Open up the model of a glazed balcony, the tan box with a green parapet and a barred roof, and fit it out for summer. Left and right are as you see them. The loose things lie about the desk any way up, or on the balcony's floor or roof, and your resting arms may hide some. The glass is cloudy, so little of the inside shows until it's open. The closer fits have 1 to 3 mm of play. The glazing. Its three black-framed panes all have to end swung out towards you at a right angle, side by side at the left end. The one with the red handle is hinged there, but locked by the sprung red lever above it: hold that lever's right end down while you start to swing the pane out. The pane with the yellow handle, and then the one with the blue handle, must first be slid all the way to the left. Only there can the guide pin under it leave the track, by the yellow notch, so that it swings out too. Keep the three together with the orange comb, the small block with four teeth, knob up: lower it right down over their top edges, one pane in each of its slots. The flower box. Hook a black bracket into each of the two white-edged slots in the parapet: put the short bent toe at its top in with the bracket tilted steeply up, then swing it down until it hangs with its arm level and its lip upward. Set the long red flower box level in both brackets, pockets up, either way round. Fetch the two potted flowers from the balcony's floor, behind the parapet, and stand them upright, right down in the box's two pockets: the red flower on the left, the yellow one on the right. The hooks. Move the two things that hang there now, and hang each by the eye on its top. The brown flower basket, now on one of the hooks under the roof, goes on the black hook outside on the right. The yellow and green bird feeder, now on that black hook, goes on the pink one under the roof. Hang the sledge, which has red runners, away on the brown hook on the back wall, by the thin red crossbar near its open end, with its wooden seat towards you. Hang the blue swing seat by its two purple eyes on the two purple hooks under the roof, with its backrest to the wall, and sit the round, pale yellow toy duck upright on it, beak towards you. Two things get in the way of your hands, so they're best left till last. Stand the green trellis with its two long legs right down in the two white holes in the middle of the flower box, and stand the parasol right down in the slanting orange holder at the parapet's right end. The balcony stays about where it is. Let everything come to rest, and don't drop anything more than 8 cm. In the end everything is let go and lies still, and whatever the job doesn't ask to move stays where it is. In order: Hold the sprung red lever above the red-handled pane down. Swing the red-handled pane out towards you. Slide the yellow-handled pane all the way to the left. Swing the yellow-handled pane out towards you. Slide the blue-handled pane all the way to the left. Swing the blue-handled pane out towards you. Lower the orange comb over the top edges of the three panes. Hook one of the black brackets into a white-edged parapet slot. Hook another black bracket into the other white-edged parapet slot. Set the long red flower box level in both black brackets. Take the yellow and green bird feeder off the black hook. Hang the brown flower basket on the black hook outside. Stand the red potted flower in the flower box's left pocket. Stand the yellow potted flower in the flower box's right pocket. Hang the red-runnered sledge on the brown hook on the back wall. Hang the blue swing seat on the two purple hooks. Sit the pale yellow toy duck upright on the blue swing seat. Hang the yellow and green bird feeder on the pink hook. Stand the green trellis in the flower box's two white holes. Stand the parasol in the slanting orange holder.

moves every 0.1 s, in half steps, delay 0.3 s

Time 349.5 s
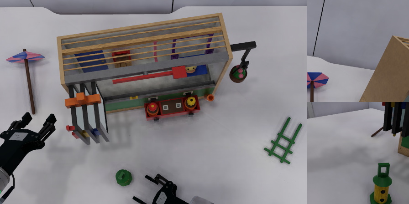C572 R495709264425551542549500587048e576625255 L445671296529550582594468487053e392587242

R496500502
R491500505
R481498510
R470496517
R466498518
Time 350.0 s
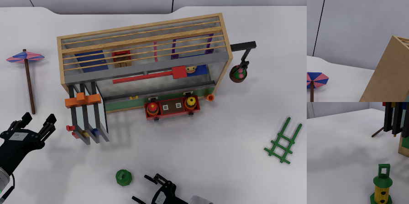C572 R495709264425551542549500587048e575625256 L445671296529550582594468487053e392587242

R466500516e490504499
R475504511e495506493
R485510504
R487510505
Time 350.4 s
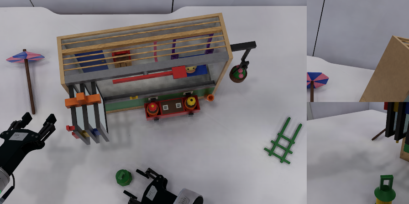C572 R489709267425550542549500587048e573625257 L445671296529550582594468487053e392587242

R483508506
R485508506
R487508505e499510488
R492504501e505508489
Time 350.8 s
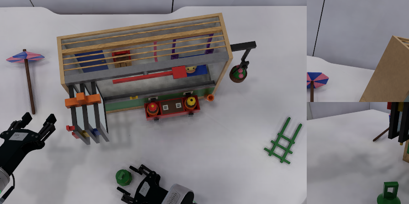C572 R486710269425551542549500587048e571625256 L445671296529550582594468487053e392587242

R500504498
R502502500500502500464
R502502502500502500464
R502500500500500500474
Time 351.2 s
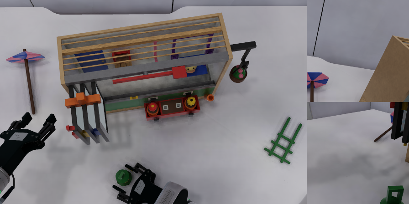C572 R483711270424550542549500587048e571627255 L445671296529550582594468487053e392587242

R500500500500500502490
R500500500500500500490
R502502500500500500490
hold
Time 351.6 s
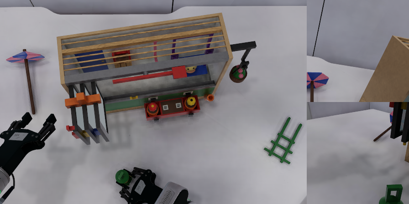C572 R483711270424550542549500587023e571627255 L445671296529550582594468487053e392587242

hold
R502488500
R502474500
R501462506
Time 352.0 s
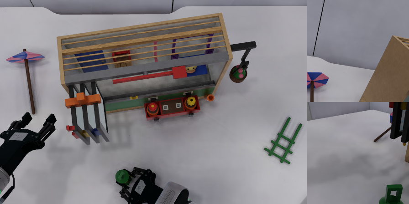C572 R483711270424550542549501587023e571627255 L445671296529550582594468487053e392587242

R501458506
R501474506
R504492504
R504500504
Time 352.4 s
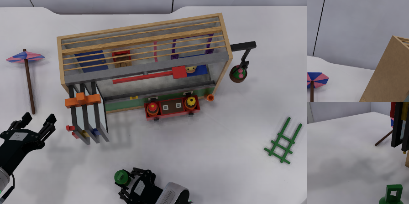C572 R483706269424550542548501587023e573625257 L445671296529550582594468487053e392587242

hold
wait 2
R503480508500504500490
R506462515498506498490
R516452538490516499490
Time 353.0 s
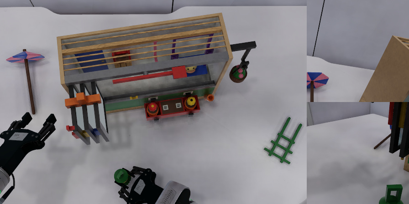C572 R483704270424550542549501587023e574623259 L445671296529550582594468487053e392587242

R528452559484524498490
R532460570486528496490
R531466566489526495490
R523476547490520497490
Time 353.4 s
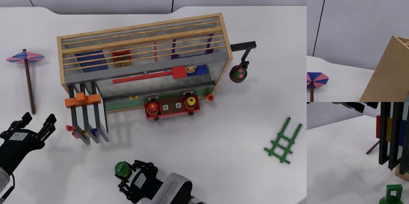C572 R485696275428553545556505583023e575618262 L445671296529550582594468487053e392587242

R523476549492520497490
R524472557490524497490
R518474550494522499490
R520478551496522498490
